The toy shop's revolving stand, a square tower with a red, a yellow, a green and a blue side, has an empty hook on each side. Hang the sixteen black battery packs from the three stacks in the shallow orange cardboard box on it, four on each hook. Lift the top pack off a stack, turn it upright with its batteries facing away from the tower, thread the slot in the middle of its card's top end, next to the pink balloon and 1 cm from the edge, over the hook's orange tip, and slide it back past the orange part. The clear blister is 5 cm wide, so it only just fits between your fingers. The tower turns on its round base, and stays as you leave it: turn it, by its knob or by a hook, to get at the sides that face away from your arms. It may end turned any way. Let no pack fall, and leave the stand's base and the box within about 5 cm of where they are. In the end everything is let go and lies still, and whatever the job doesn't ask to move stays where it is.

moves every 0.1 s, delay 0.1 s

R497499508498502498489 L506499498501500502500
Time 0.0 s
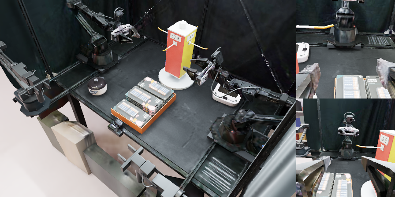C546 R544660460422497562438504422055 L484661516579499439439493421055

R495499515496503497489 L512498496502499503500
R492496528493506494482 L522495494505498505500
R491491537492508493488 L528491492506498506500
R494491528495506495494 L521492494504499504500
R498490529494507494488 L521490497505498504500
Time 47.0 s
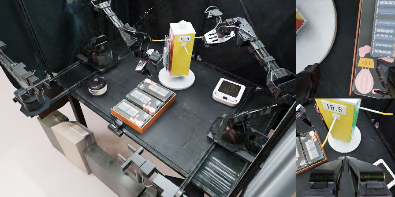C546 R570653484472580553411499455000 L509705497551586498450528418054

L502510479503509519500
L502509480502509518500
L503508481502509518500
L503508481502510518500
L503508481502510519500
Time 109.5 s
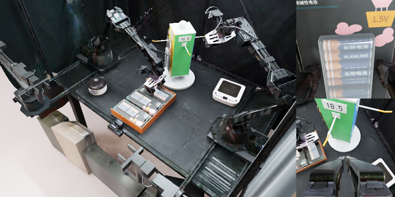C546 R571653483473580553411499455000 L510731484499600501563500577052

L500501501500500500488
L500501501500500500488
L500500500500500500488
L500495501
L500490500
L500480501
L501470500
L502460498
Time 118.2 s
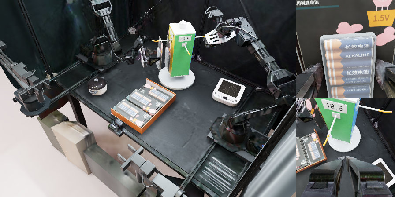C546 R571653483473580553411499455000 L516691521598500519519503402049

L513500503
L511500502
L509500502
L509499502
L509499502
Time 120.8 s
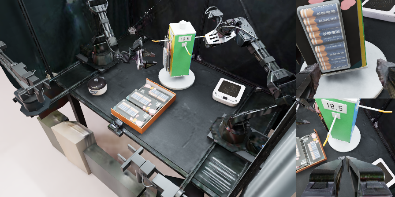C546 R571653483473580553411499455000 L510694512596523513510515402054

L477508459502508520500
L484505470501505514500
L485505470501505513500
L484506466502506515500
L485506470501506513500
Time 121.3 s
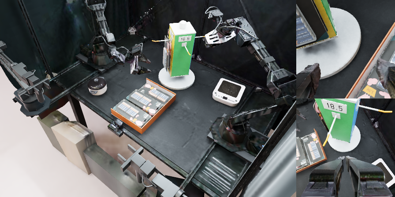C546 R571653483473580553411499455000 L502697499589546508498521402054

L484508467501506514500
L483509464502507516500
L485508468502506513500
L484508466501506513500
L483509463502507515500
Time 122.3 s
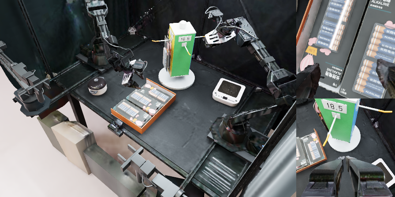C546 R571653483473580553411499455000 L491705474562579502473524407054

L483508463501508516500
L487505470500506512500
L487505470500506513500
L485507466501507516500
L484509462502508519500
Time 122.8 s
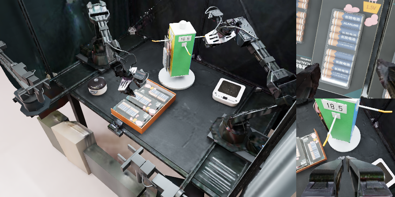C546 R571653483473580553411499455000 L486709464546589500461520410054

L484509463501508520500
L486509466501508521500
L488508469501508520500
L493503478500505513500
L494503482499505513500
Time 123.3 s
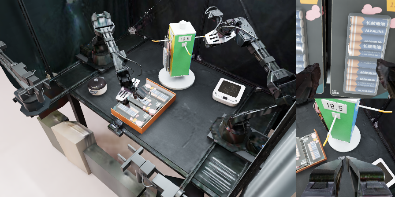C546 R571653483473580553411499455000 L480716449515599503444511418054

L494502483499506513500
L495502485499505512500
L499502490498503507500
L500502493498502503500
L501501495
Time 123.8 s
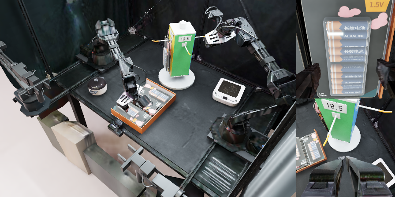C546 R571653483473580553411499455000 L478720445499600504439503421054

L502501495
L503501496497500499500
L502502496497500499500
L502502498
hold
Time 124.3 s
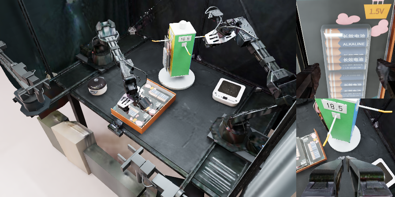C546 R571653483473580553411499455000 L478723444499600503438502421054

hold
L500498499
L500498498
L500497499
L500497499
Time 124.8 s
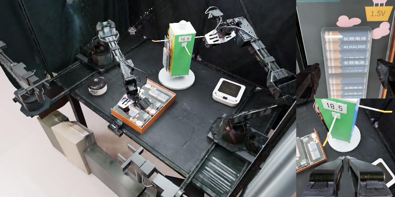C546 R571653483473580553411499455000 L479723444499600503438502421054

L499497499
L500496499
L500497499
L500497499
L500497499
L500497499
L500497499
L500497499
L500497499
L500497499
hold
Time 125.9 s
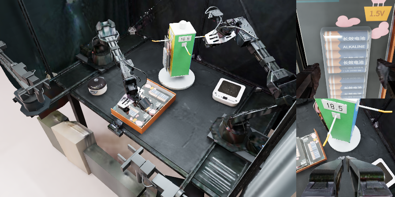C546 R571653483473580553411499455000 L479723444499600503438502421054

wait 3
L502500501499501500500
L502500501499503500500
L502502501
L502505503
L501507503
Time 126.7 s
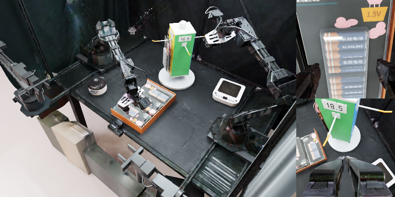C546 R571653483473580553411499455000 L479722443500600501436501423054

L500510503
L500513504
L500515504
L500515504
L500515504
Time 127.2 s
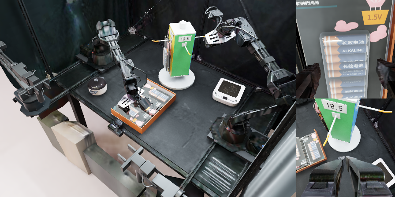C546 R571653483473580553411499455000 L479723443500600500436500423054

L500516504
L500514505503500501500
L500513505503500502500
L499513505503500502500
L499514505503500502500
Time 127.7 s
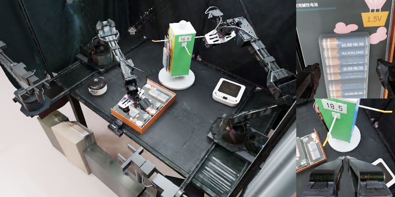C546 R571653483473580553411499455000 L479724443501600499436500423054

L499513504503499501500
L499511504
L499507503
L500504502
L500503501
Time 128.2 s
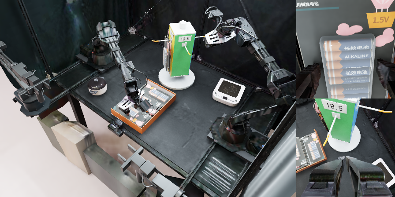C546 R571653483473580553411499455000 L479727444499600502436501423054

hold
hold
hold
hold
L500500500500500500482
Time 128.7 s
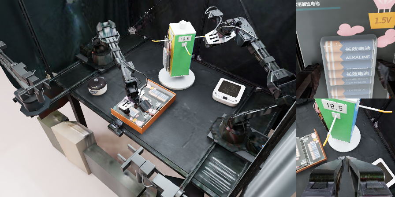C546 R571653483473580553411499455000 L479727444499600502436501423054

L500500500500500500482
L500500500500500500488
L500500500500500500488
L500500500500500500488
L500494500
L500488500
L500477499
L501465497
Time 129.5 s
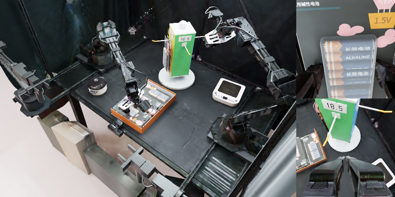C546 R571653483473580553411499455000 L479727445499600504436502423049

L502457497497500497490
L503451498496499495490
L504454503494496488490
L504461508493493483490
L503468515493493480490
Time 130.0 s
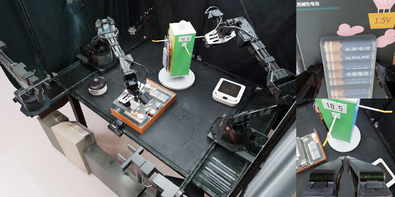C546 R571653483473580553411499455000 L481716447505600504441507420049

L501473519494493479490
L503474524494493478490
L504475527494493478490
L506475530494494478490
L506477532494494478490
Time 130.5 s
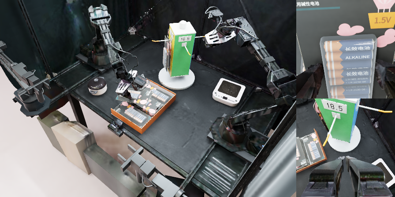C546 R571653483473580553411499455000 L482707458535594501456517412049

L507477534494494478490
L507478535495494479490
L507480536496494479490
L507480537496494478490
L507482538496494478490
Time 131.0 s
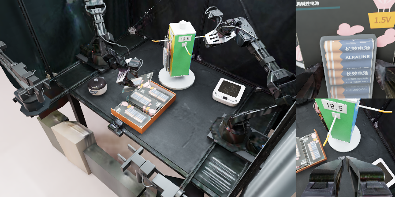C546 R571653483473580553411499455000 L485701473560580501473521406049

L508483537496495478490
L509485538496494478490
L509487538497494478490
L509488537497494478490
L509489536498494478490
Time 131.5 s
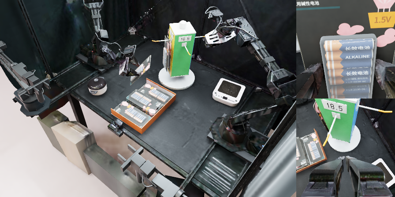C546 R571653483473580553411499455000 L489694492583555505493519402049

L509490535498494478490
L509491534498494478490
L509492532498495478490
L510492530498494479490
L507494520500496486490
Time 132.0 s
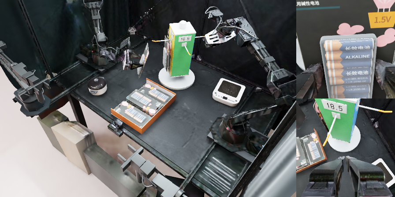C546 R571653483473580553411499455000 L492691507596527511509510401049

L508496518500496487490
L508498516500496486490
L509498516500496486490
L510499511502497490490
L510500508502498493490
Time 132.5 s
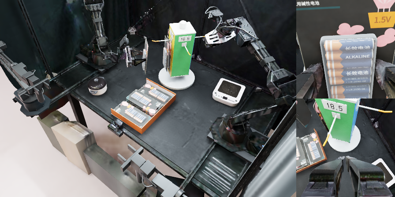C546 R571653483473580553411499455000 L496688515598509516516503401049

L509501505502498495490
L508501505502499496490
L508501504502499497490
L508501504502499497490
L508502503502499497490
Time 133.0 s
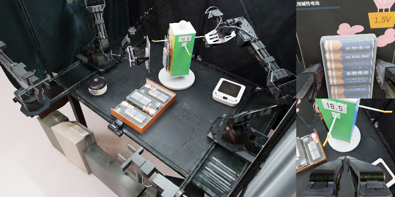C546 R571653483473580553411499455000 L499688517598503518518501402049

L505501502502499498490
L502501501503499499490
hold
hold
hold
hold
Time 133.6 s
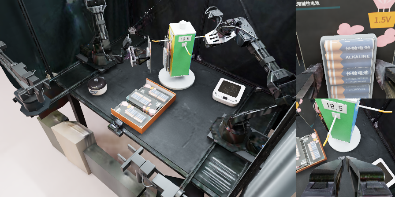C546 R571653483473580553411499455000 L501688518598502519519500402049

hold
hold
hold
hold
hold
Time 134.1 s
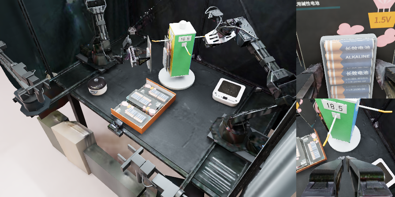C546 R571653483473580553411499455000 L501688518598501520520502402049

L503500500
L506500500
L509500502
L511501502
L512502502
L513503501
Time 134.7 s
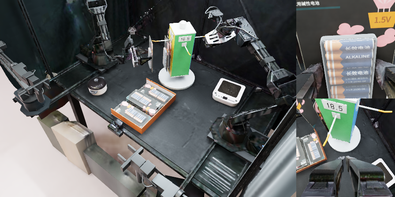C546 R571653483473580553411499455000 L503689519598501519519503402049

L514504501
L515504502
L520503503
L523501504
L518500503
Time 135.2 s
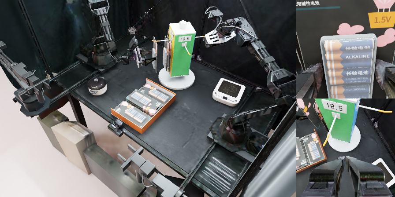C546 R571653483473580553411499455000 L510690520598501519519504402049

L516500502
L514500501
L514500501
L512499502
L511499501
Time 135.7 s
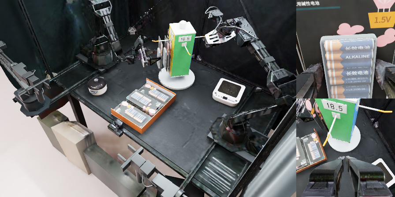C546 R571653483473580553411499455000 L517691521598501519519504402049

L510499501
L510499500
L510499501
L508499501
L504499501
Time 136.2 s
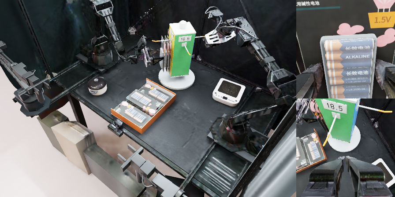C546 R571653483473580553411499455000 L520691522598501519519504402049

L502499500
hold
hold
hold
hold
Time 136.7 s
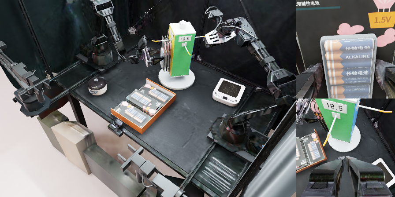C546 R571653483473580553411499455000 L521691522598502519519503402049

hold
hold
hold
L500500501500500500514
L500500501500500500507
L500500500500500500505
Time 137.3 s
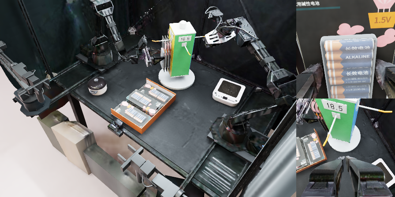C546 R571653483473580553411499455000 L521691522598502519519503402052

hold
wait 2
L491500498
L483500497
L475500493501501504500
L472502489502503508500
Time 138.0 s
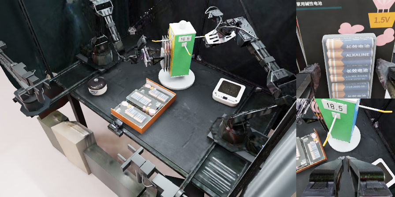C546 R571653483473580553411499455000 L519690521598502520520502402054

L476506486504505515500
L480509483506506519500
L483511478506507521500
L485510473505508521500
L486509470504508521500
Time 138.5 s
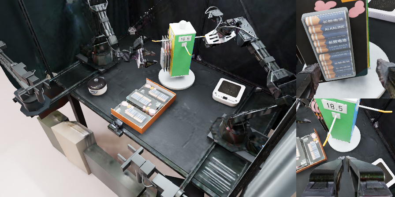C546 R571653483473580553411499455000 L510693514596524514511513402054

L487509469503508521500
L487509467503508521500
L487510466503508521500
L487511464502508521500
L487513464503508521500
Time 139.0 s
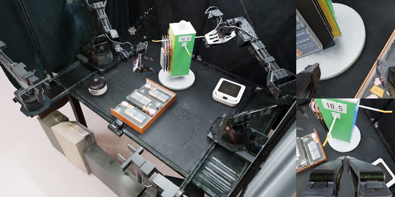C546 R571653483473580553411499455000 L506697502585552507495522403054

L487514463503509521500
L487515463503509521500
L487514463502509521500
L488515464502509521500
L490514465502508521500
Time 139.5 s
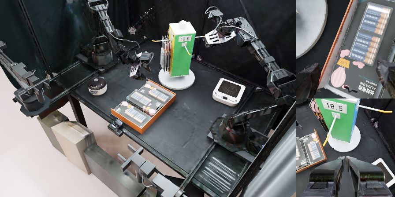C546 R571653483473580553411499455000 L501703487565576502475524406054

L491513467503508521500
L492513469503508520500
L492513470502508520500
L492512471501508520500
L493512473502508521500
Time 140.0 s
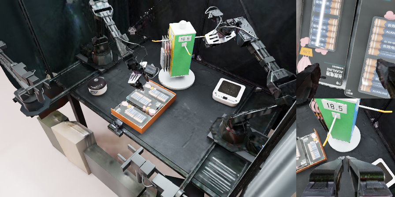C546 R571653483473580553411499455000 L497710474538592500456518412054

L493512475502508521500
L494511476501508520500
L494511479501508520500
L496510482501508518500
L497506488500506513500
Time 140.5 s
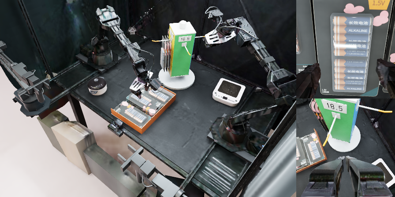C546 R571653483473580553411499455000 L494716465508600502441506419054

L500505493499503507500
L501503495498501502500
L502504497
L502505498
L502506499
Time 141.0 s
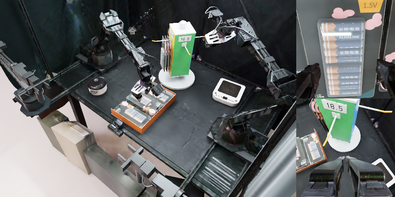C546 R571653483473580553411499455000 L494720463499600503438502421054

L502507500
L500507500
L500503500
hold
hold
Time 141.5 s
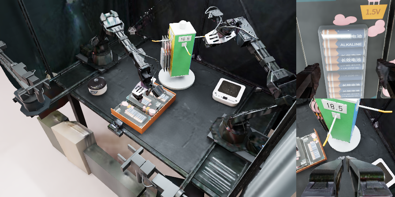C546 R571653483473580553411499455000 L495722463499600503438502421054

hold
hold
hold
hold
hold
hold
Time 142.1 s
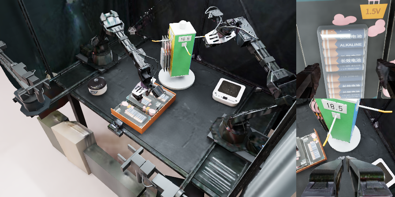C546 R571653483473580553411499455000 L495723463499600502438501421054

hold
L502499501
L504499501
L504500502
L503501502
L502502501
L501503501
L501505500
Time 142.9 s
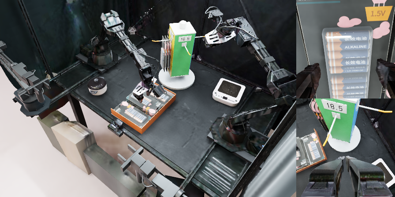C546 R571653483473580553411499455000 L496723464499600502438501422054

L501507500
L500509500
L500511500
L500511501
L500510501
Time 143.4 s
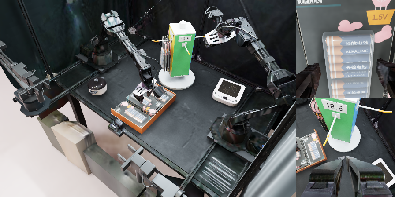C546 R571653483473580553411499455000 L496725464500600501438501422054

L499510501
L500508501
L499506500
L499505500
L500505501
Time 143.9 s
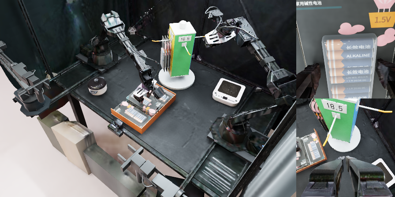C546 R571653483473580553411499455000 L496727464500600501438501422054

L500504501
L499504500
L499503500
hold
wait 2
L500500500500501500482
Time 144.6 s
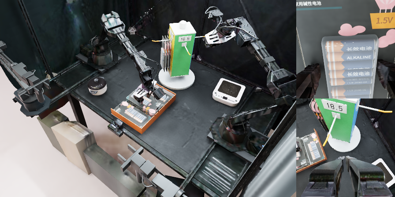C546 R571653483473580553411499455000 L496727464499600502438501422054

L500500500500501500482
L500500501500501500488
L500500501500500500488
L500501501500500500488
R502500507 L500494501
R504500514500499500500 L501489500
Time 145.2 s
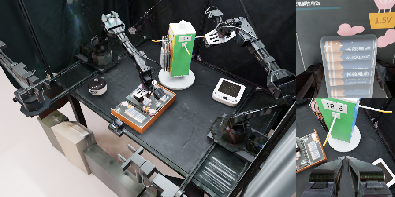C546 R571654483473580553411499454000 L496728464499600502438500422049

R507498525500498500500 L501477500
R511495532501498501500 L501466499
R512495538501498501500 L503456497498500497490
R513494540501497502500 L503449496496499495490
R509494528 L504459496496499495490
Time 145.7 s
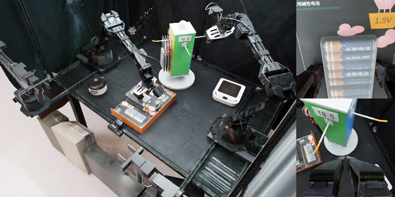C546 R574653494470581551413500450000 L495721466497600505437502422049

R509494528501498502500 L502467499495496489490
R508495532501497501500 L500471503495493483490
R510495538501496501500 L497471508494492479490
R511494539501497502500 L495472510494493478490
R510494538501497502500 L495474514495493478490
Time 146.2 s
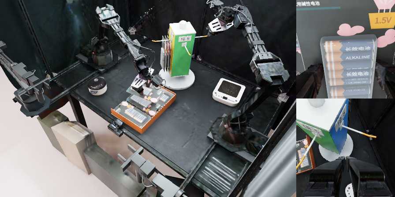C546 R577653509467580550416500445000 L496712469516599502446511416049

R509494537501496502500 L496475517495493478490
R506495535501496501500 L496476519495493478490
R506495534501496501500 L496476520495493477490
R504496532501496501500 L496477521495493477490
R504496532501496501500 L495478522495494478490
